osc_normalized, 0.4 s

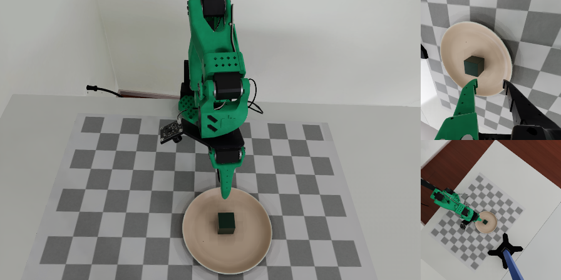R 181 32 59, 32 7 -94, -94 -12 -33, 30. Camera 415 -10 469, -61 4 -79, -3 100 7

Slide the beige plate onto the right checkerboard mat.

[-0.088, -0.016, -0.028, 0.015, -0.184, 0.043, 0.57]
